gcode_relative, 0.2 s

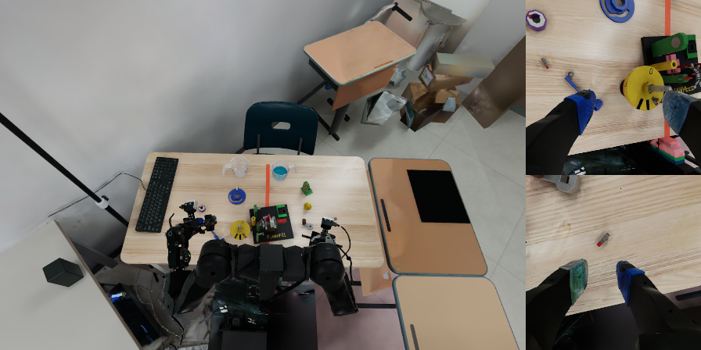R 186 -230 87, 32 -9 -94, -25 -97 1, 23. L 221 242 211, 57 -34 -75, -1 -91 41, 55. Camera -172 31 1268, 50 0 -87, 3 -100 2

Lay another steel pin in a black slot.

T1 G91 G1 X0.2 Y-0.4 Z-7.0 A0.0 B0.1 C0.0 S23.9
T2 G91 G1 X0.0 Y0.0 Z0.0 A0.0 B0.0 C0.0 S55.8
